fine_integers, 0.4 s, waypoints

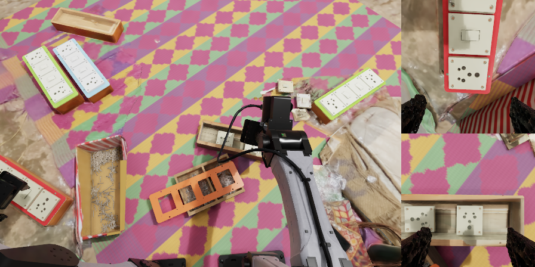R 376 -203 139, 44 -13 -89, -30 -96 0, 76. L 220 490 162, 8 11 -99, 86 -52 1, 84. Camera 145 -1 764, 36 -3 -93, -7 -100 0
37643,-20277,13875,29581,-4498,7137,7610,22042,49013,16168,-26818,-15121,-1887,8390

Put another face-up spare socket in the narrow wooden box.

37462,-20295,14016,29548,-4480,7087,7644,22049,49004,16181,-26845,-15103,-1918,8390
